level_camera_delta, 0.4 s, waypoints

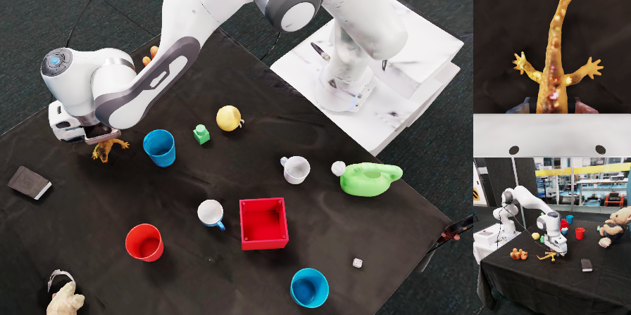R -349 811 479, 0 100 0, 95 0 30, 35. Camera 851, 0 89 45, 100 0 0

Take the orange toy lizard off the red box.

R492520496500500501521
